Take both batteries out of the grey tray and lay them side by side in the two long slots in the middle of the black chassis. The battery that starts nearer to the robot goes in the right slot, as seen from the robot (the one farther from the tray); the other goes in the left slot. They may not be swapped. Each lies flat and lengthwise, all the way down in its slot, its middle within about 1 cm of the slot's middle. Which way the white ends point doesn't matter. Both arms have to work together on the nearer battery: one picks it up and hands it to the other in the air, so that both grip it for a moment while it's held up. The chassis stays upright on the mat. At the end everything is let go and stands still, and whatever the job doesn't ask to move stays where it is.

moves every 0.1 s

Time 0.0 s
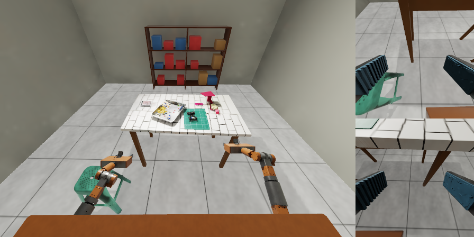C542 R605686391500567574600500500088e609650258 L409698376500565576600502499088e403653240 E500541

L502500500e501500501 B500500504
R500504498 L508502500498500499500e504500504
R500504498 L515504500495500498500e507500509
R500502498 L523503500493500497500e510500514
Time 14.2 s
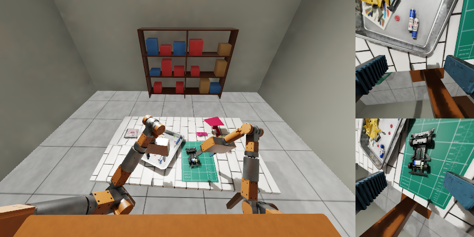C541 R536659352452587512587544524088e572644283 L468661345500600500599500485088e438634292 E500541

B519498500
B519497500
B519497500
B519497500
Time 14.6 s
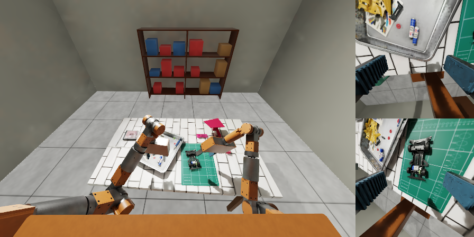C541 R537657350452587512587544523088e572642281 L469659344500600500599500484088e438632291 E500541

B519498500
B519498500
B519498500
B514498500
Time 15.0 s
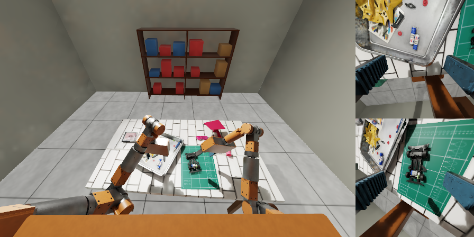C542 R536660348453587512587544522088e571645278 L469662342500600500599500483088e437635289 E500541

B509499500
hold
hold
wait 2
L499516498500505500500e492507495
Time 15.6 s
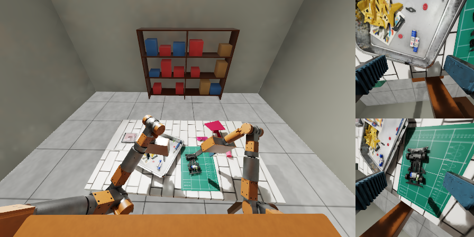C542 R537660348453587512587544522088e571645278 L469663342500600501598500482088e436636289 E500541

L498546491500516500500e477520483
L496553486499517501500e473523479
L495529490499508501500e486512488
L498507497
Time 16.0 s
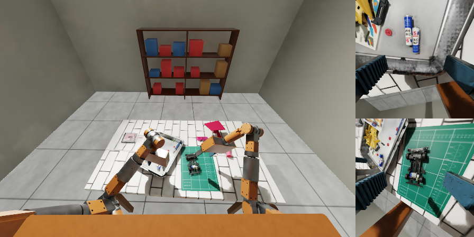C542 R536660348453587512587544522088e571645278 L468677338499600500594501466088e429642283 E500541

hold
hold
hold
R500500500500500500460 L500505501500500500468
R500500500500500500460 L500510501500500500468
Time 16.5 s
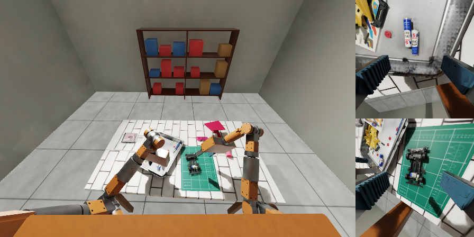C542 R536660348453587512587544522079e571645278 L469678339500600501594500466079e429642283 E500541

R500500500500500500460 L500511500499500500477
R500500500500500500471 L500507499499500500489
R500500500500500500484 L500506500500499500473
R500500500500500500494 L500508500500499500475
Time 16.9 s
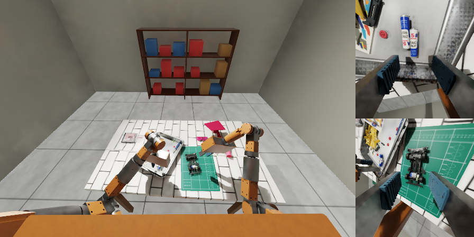C542 R536660348453587512587544522042e571645278 L469681339500600500594500466044e429643282 E500541

L500508500500500501484
L500507500500500501495
L500505500
L500505499
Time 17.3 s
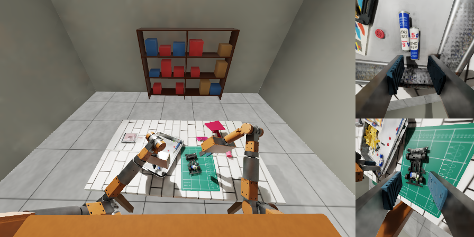C542 R536660348453587512587544522040e571645278 L469684339500600500594500466035e429643281 E500541

L500505499
L500505500
L500504500
L500504500
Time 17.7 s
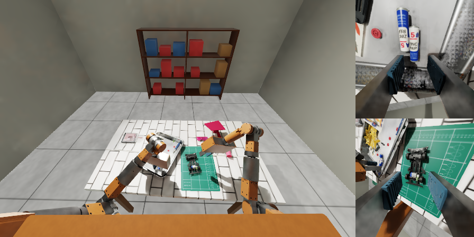C542 R536660348453587512587544522039e571645278 L469686339500600500594500466035e428644281 E500541

L500504500
L500502500
L500502500
L500504500
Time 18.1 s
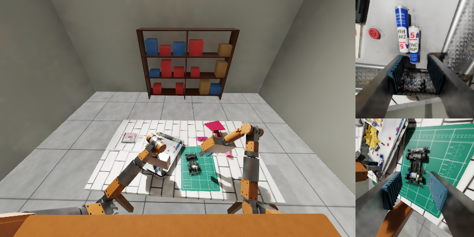C542 R536660348453587512587544522039e571645278 L469687339500600500594500466035e428644280 E500541

L499504499
L500504499
L500504500
L500504500
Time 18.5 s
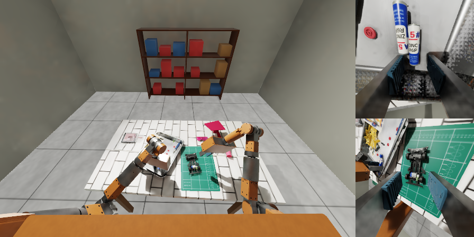C542 R536660348453587512587544522039e571645278 L469689339500600500594500466035e428644280 E500541

L500504500
L500503500
hold
hold
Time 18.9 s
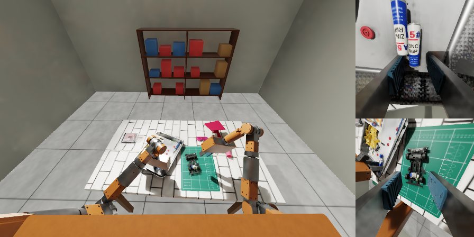C542 R536660348453587512587544522039e571645278 L469690339500600500594500466035e427644280 E500541

hold
hold
L500500500500500500473
L500500500500500500473
L500500500500500500482
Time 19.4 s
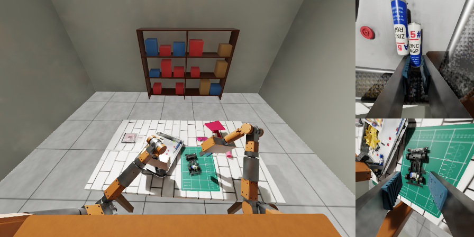C542 R536660348453587512587544522039e571645278 L469690339500600500594500466013e427644280 E500541

L500500500500500500495
hold
hold
hold
L501494500500500500504
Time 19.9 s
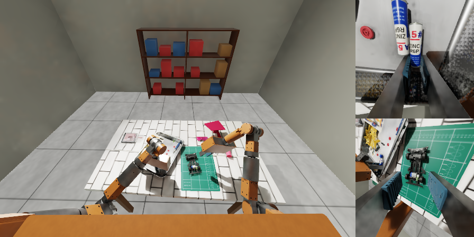C542 R536660348453587512587544522039e571645278 L469690339499600500594501466013e428644280 E500541

L503488499
L503490499
L502489501
L501487500
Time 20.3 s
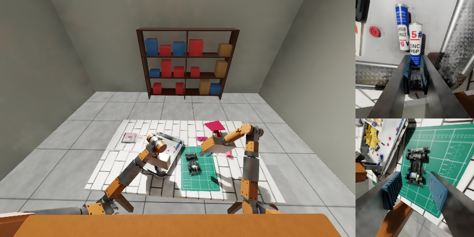C542 R536660348453587512587544522039e571645278 L469685338499600499594501466013e429643281 E500541

L501486500
L501486500
L500485501
L501485501
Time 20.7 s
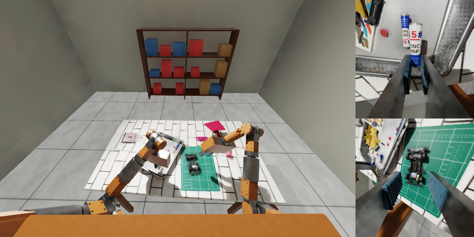C542 R536660348453587512587544522039e571645278 L469679338498600500594501466013e430642283 E500541

L501486501
L501493500
hold
hold
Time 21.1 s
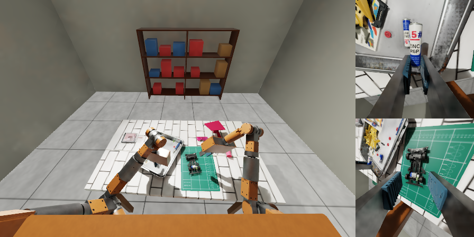C542 R536660348453587512587544522039e571645278 L469676339499600500594501466013e431641284 E500541

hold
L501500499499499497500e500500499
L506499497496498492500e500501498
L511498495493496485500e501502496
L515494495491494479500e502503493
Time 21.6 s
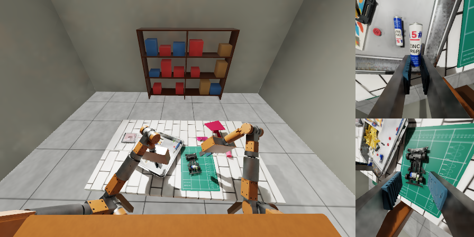C542 R536660348453587512587544522039e571645278 L473675337515599493594483471013e431642282 E500541

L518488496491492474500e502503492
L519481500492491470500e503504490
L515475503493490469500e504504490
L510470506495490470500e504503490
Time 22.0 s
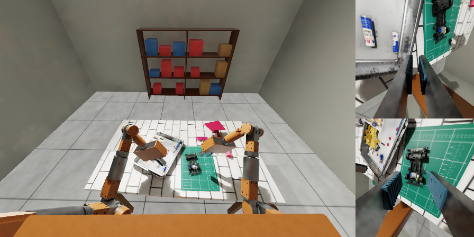C542 R536660348453587512587544522039e571645278 L481666337557581487580441487008e432643279 E500541

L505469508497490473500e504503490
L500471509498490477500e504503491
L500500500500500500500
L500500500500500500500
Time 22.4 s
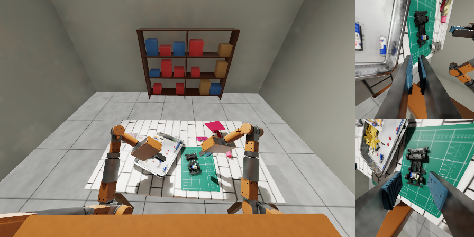C542 R537660348453587512587544522039e571645278 L482659339573568491567426494008e433644276 E500541

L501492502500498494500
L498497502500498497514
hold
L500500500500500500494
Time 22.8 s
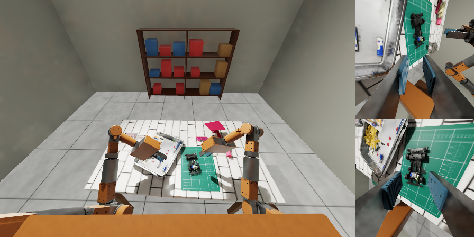C542 R536660348453587512587544522039e571645278 L481657340576565493565424495018e434644276 E500541

L500500500500500500487
L500500500500500500494
hold
hold
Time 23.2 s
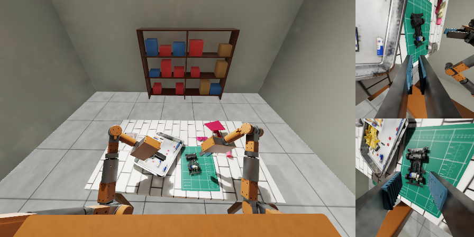C542 R536660348453587512587544522039e571645278 L481657340576565493565424495007e434644276 E500541

hold
L503503500500502503500e500499503
L508511500499504509500e501496508
L512521500500507517500e502493514
L512528502502510524500e502490519
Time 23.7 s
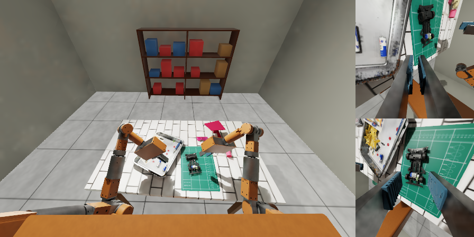C542 R536660348453587512587544522039e571645278 L485665340562578487577437489007e434642280 E500541

L508530505504511530500e503487522
L500528510507511533500e504485523
L493522515511510532500e504485521
L489515518513508529500e503487518
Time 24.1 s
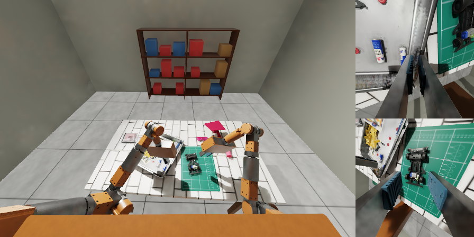C542 R536660348453587512587544522039e571645278 L483676344518598492594481472007e436636288 E500541

L490508517511506524500e503489514
L493503511507504515500e503492509
L497500505503502505500e501497503
hold
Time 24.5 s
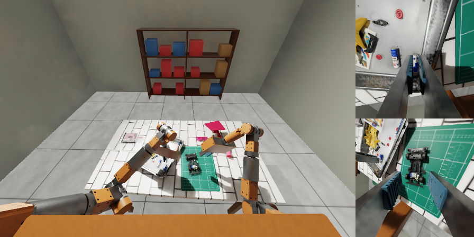C542 R536660348453587512587544522039e571645278 L481678348500600500594500466007e436634292 E500541

hold
hold
hold
L500504500500500500514
L500507499500500500514
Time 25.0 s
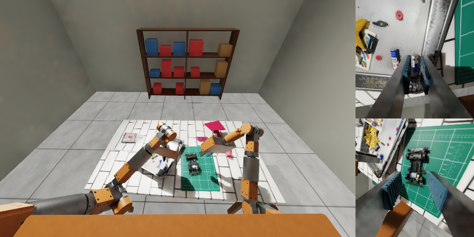C542 R536660348453587512587544522039e571645278 L481678349500600500594500466014e436634292 E500541

L499507499500500500507
L499507499
L499507500
L500506500
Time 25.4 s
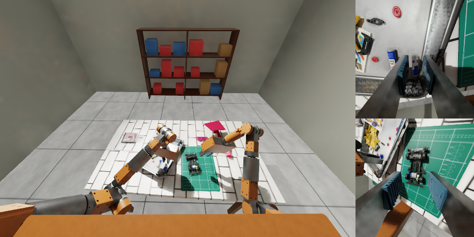C542 R536660348453587512587544522039e571645278 L481681348500600500594500467021e436635291 E500541

L500505499
L500504499
L499503500
L499503500
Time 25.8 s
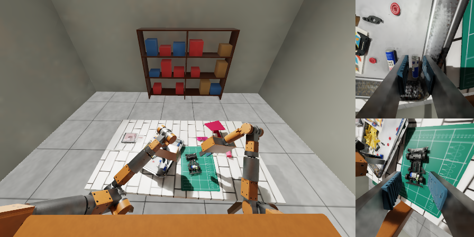C542 R536660348453587512587544522039e571645278 L481682348500600500594500467021e435635290 E500541

L500504500
L500504500
L500504499
L500504500
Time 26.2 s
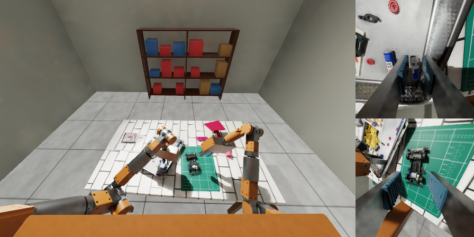C542 R536660348453587512587544522039e571645278 L481684348500600500594500467021e435636290 E500541

L500504500
L500504500
L500504500
L500503500
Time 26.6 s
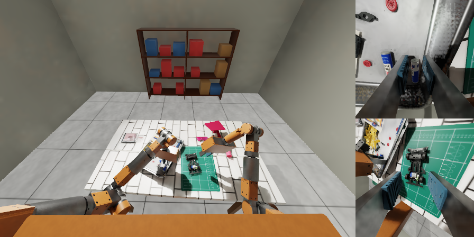C542 R536660348453587512587544522039e571645278 L481686348500600500594500467021e435636290 E500541

L500503500
L499502500
hold
hold
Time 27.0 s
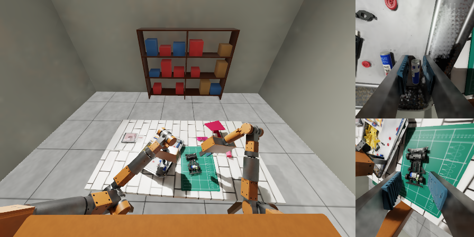C542 R536660348453587512587544522039e571645278 L481686348500600500594500467021e435636289 E500541

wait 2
L500501499
L500503499
L499504500500499501500
L499504500
L500503499
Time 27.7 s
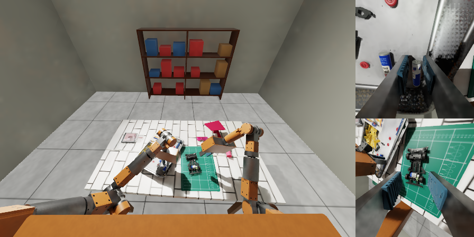C542 R536660348453587512587544522039e571645278 L481688348499600500594501467021e435636289 E500541

L500503499
L500504500
L500504500
L500503500
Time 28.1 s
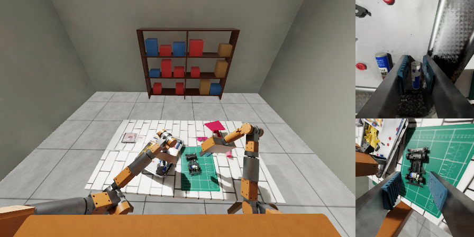C542 R536660348453587512587544522039e571645278 L481689348499600500594501467021e435637289 E500541

hold
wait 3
L500501500
L500502500
L500501500500500500488
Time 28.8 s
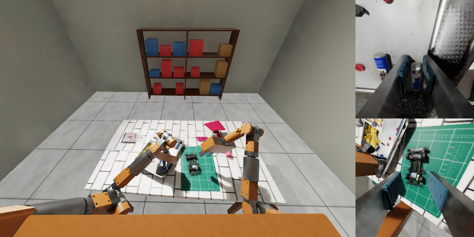C542 R536660348453587512587544522039e571645278 L481690348499600500594501467018e435637289 E500541

L500501500500500500488
L500501500500500500494
L500500500500500500495
L500500500500500500495
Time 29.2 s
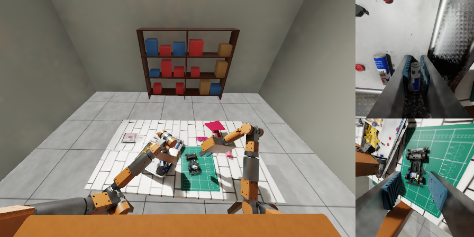C542 R536660348453587512587544522039e571645278 L481690348499600500594501467013e435637289 E500541

hold
L500494500500500500504
L499488501
L500490501
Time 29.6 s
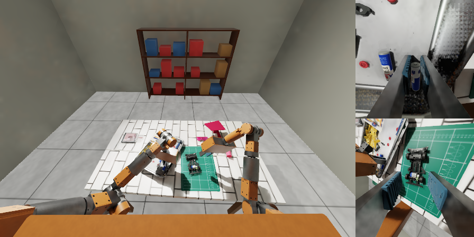C542 R536660348453587512587544522039e571645278 L480688348499600500594501467013e435636289 E500541

L500490501
L500487500
L501485500
L501485501
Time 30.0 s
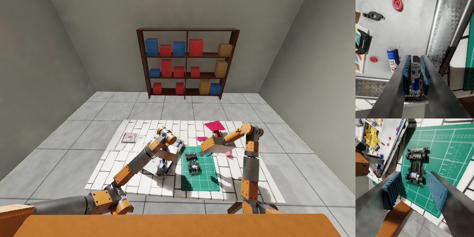C542 R536660348453587512587544522039e571645278 L480683348498600500594502467013e435636290 E500541

L500485501
L500488500
L501495500
hold
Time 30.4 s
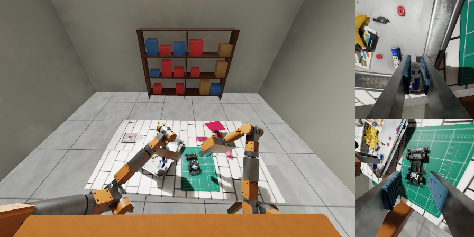C542 R536660348453587512587544522039e571645278 L480679348498600500594501467013e436634291 E500541

hold
hold
L501500499499499497500e499501499
L503500496496498492500e497503498
L507498494492496485500e495504496
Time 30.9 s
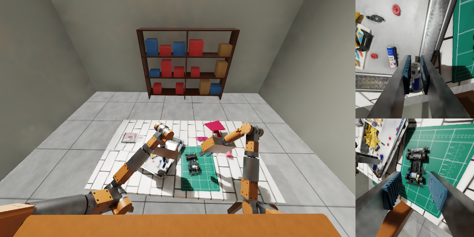C542 R536660348453587512587544522039e571645278 L482678347508600496595491470013e435635290 E500541

L509494494490494479500e494506494
L509487496490492474500e492507492
L508480500491491470500e491508491
L504472505493490469500e492508490
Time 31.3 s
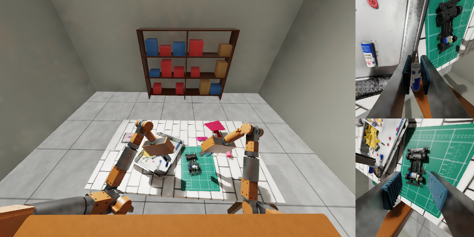C542 R536660348453587512587544522039e571645278 L486671346548587486585451484013e432638287 E500541

L498467509495489470500e492508490
L493466512498489473500e493507491
L488469512500490477500e494506491
L488475510501493483500e496505493
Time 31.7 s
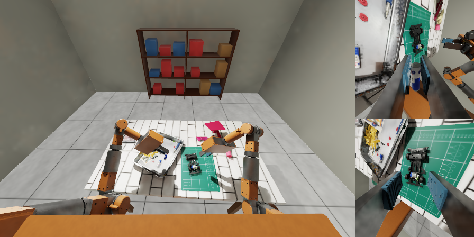C542 R536660348453587512587544522039e571645278 L484657350578563493562422496013e430641284 E500541

L492485507501496490500e498502496
L497495503501498496500e499501498
hold
hold
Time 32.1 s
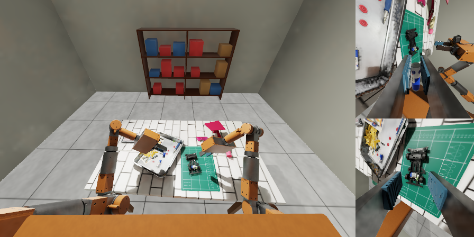C542 R536660348453587512587544522039e570644278 L482654352582558496558418497013e429641283 E500541

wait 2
R484499500499501504500e493500498
R445496500495504514500e475498492
R405489496490507525500e457494486
R385479490486508530500e448491481
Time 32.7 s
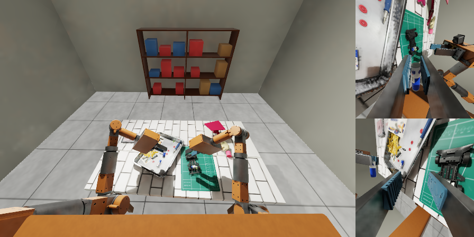C542 R509656348433573510574567510039e560643275 L482654352582558496558418497013e429641283 E500541

R394474487485507528500e452489481
R429479489488504519500e468491487
R472491494495501508500e487496494
R495498498
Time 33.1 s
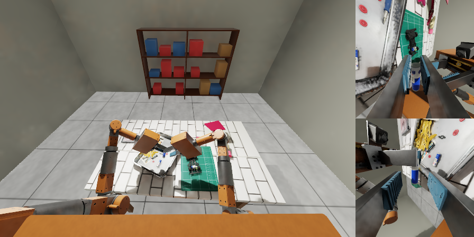C542 R484649344418557504557582497039e548640270 L482654352582558496558418497013e429641283 E500541

hold
hold
hold
R497502501
R495504500
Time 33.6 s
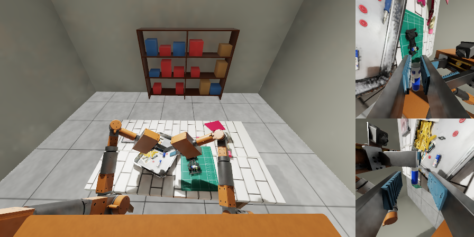C542 R484650345418557505557582497039e548640270 L482654352582558496558418497013e429641283 E500541

R494504500
R495503500
R496503500
R496503500
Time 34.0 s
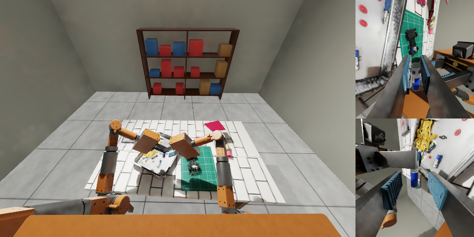C542 R483651345418557505557582497039e547640269 L482654352582558496558418497013e429641283 E500541

R496503500
R496502500e506503501
R497502500e507503501
R498503500
